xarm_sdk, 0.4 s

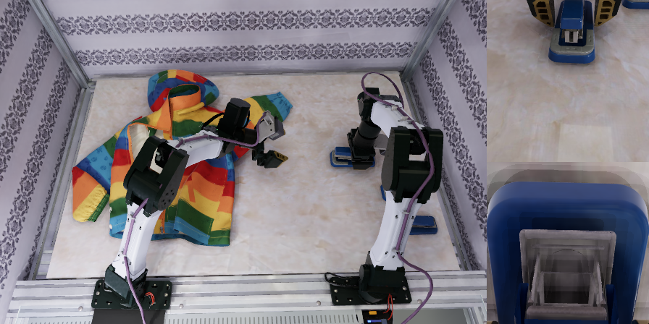R 390 -334 18, -3 1 -100, -100 2 3, 56. L 395 -105 86, 0 -92 -39, -100 -1 1, 84. Camera -150 8 953, 49 1 -87, -2 -100 -1
right.set_servo_cartesian([389.6, -334.2, 18.1, 178.1, 0.4, -91.2])
right.set_gripper_position(499)
left.set_servo_cartesian([394.5, -104.8, 86.3, 178.2, -67.3, -88.0])
left.set_gripper_position(748)

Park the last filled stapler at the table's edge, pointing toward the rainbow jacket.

right.set_servo_cartesian([379.5, -399.0, 43.3, 179.6, 0.0, -89.6])
right.set_gripper_position(358)
left.set_servo_cartesian([394.4, -105.0, 86.2, 178.3, -67.3, -88.1])
left.set_gripper_position(750)
